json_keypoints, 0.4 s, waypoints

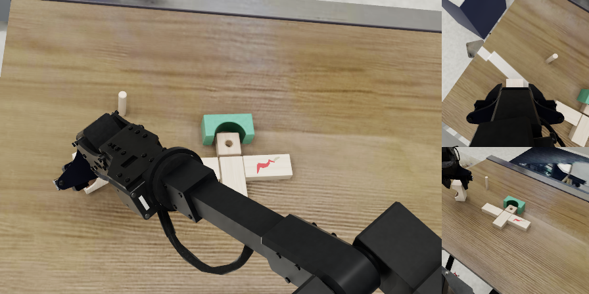R 272 206 61, 32 21 -92, 53 -85 0, 44. Camera 0 185 710, 41 -16 -90, -4 -99 15
{"arm": {"points": [232.9, 181.5, 172.2, 254.7, 233.5, 61.5, 288.6, 178.8, 61.2]}}

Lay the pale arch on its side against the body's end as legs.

{"arm": {"points": [231.8, 183.4, 169.2, 253.8, 234.3, 58.3, 286.8, 181.1, 58.1]}}
